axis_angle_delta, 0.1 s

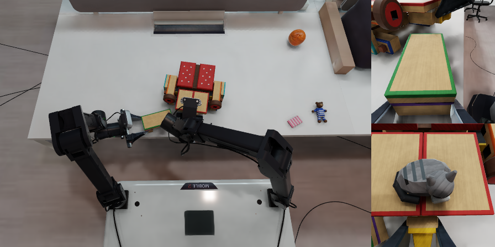R 313 29 71, 67 -11 -74, -16 -99 1, 31. L 297 225 20, 26 -93 -27, -96 -27 0, 63. Camera -42 57 907, 36 -1 -93, -1 -100 1

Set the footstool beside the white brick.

right position: -0.2 0.0 0.8; rotation: 0.66 0.75 0.03 1.0; gripper: 0.0
left position: 0.2 -1.1 0.2; rotation: -0.80 0.50 -0.32 0.8; gripper: 2.3
